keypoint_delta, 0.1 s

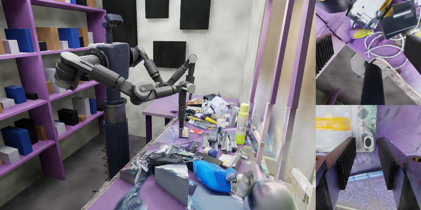R 154 636 1177, 0 100 -1, -11 -1 -99, 27. L 247 513 1570, -8 100 3, 37 5 -93, 74. Camera 664, 0 34 94, 100 0 0

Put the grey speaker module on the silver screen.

R500486500502501504501501495 L500500500500500500500500500
